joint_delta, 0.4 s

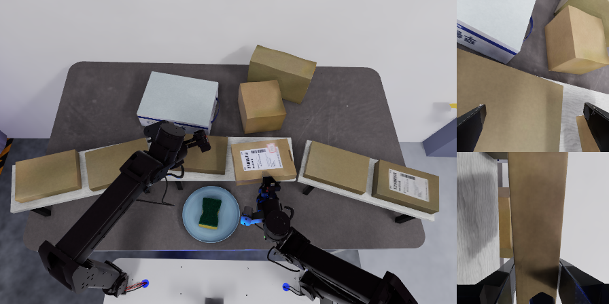R joints 49 63 22 35 44 -89, 301 -147 205, 99 10 -10, 10 4 99, 31. L joints -32 90 86 -39 -3 -47, 386 78 245, 64 -34 -69, 9 -86 51, 91. Camera -13 0 1041, 42 -4 -91, 0 -100 4

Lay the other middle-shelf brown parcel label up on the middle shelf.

R503519464577546506489 L432674658365296642501
